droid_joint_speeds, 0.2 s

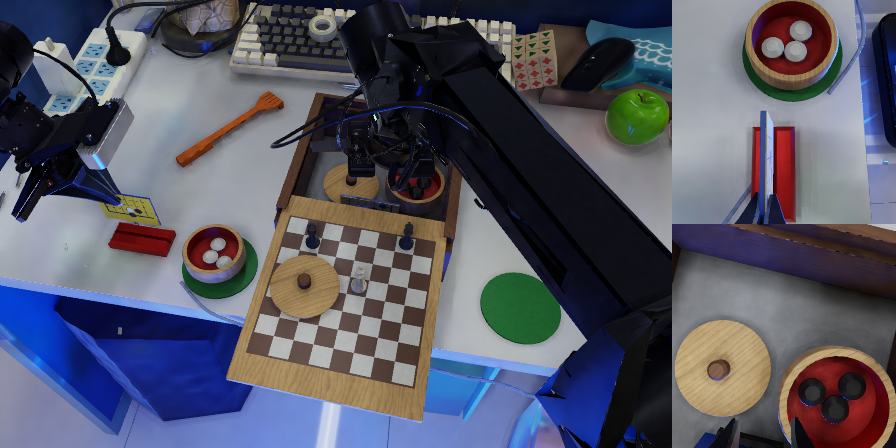R joints 31 144 144 -63 10 19, 519 -27 104, 43 8 -90, 16 -99 -1, 23. L joints 8 133 120 -83 33 105, 440 282 93, -3 -57 -82, -100 5 0, 3. Camera 75 -28 605, 57 8 -82, 13 -99 0

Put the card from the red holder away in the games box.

[-0.02, 0.01, 0.07, -0.15, 0.00, 0.01, 0.72, 0.00, 0.00, 0.00, 0.00, 0.00, 0.00, 1.00]
